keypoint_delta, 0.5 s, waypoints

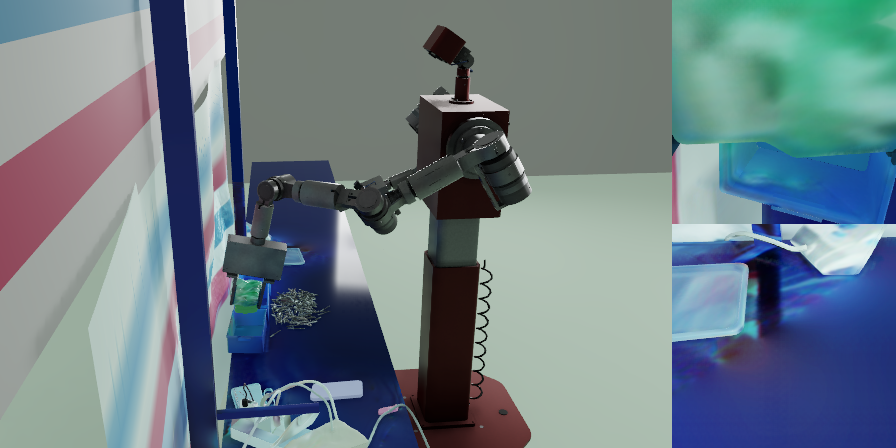R 17 722 2176, -92 37 -9, -9 3 100, 74. L -227 760 1521, -22 98 3, 97 22 10, 59. Camera 866, 0 34 94, 100 0 0

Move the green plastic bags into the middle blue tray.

R500500500 L507509596485498521495496518
